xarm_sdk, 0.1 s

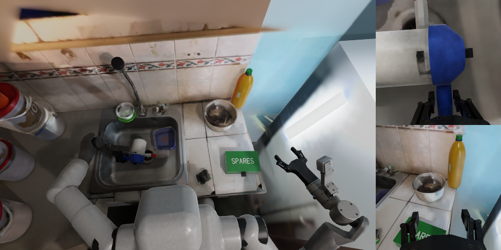R 256 -443 481, 90 33 -28, 34 -94 1, 72. L 435 341 45, -9 -40 -91, -99 14 3, 32. Camera 42 -45 1238, 45 -2 -89, -8 -100 -2
right.set_servo_cartesian([256.5, -443.3, 480.6, 178.1, -74.0, 22.0])
right.set_gripper_position(850)
left.set_servo_cartesian([435.3, 341.4, 44.7, 177.9, -23.9, -97.0])
left.set_gripper_position(374)

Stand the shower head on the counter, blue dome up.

left.set_servo_cartesian([435.3, 341.7, 44.9, 177.8, -23.8, -97.1])
left.set_gripper_position(0)
